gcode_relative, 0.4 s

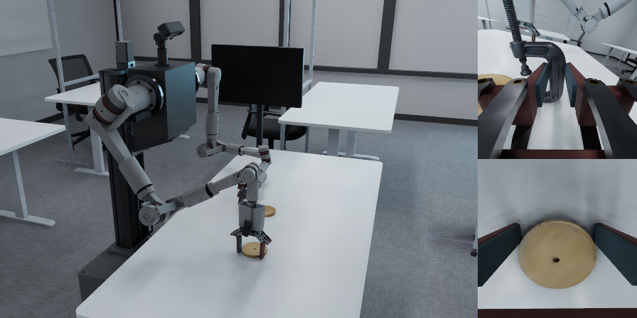R 508 -355 0, 0 -7 -100, -99 14 -1, 78. L 354 -9 61, -2 -99 -11, -98 0 19, 21. Camera 954 -1671 865, -33 88 -34, 94 35 0

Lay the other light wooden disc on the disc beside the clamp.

T1 G91 G1 X0.7 Y1.4 Z0.2 A-0.1 B-0.1 C0.0 S66.2
T2 G91 G1 X0.0 Y0.0 Z0.0 A0.0 B0.0 C0.0 S0.0
